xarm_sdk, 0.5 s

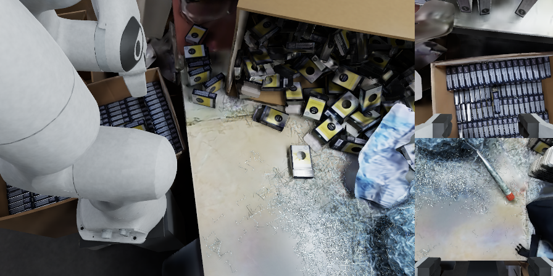R 322 -186 292, -4 -1 -100, 1 -100 1, 78. L 28 519 92, -3 0 -100, 10 -99 0, 62. Camera 153 12 749, 6 41 -91, 99 -14 0
right.set_servo_cartesian([321.9, -186.4, 291.8, 179.5, 2.5, 0.3])
right.set_gripper_position(850)
left.set_servo_cartesian([28.4, 518.8, 92.2, -179.9, 1.5, 6.0])
left.set_gripper_position(674)

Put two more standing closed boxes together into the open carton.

left.set_servo_cartesian([155.7, 545.4, 111.3, -180.1, 0.4, 3.9])
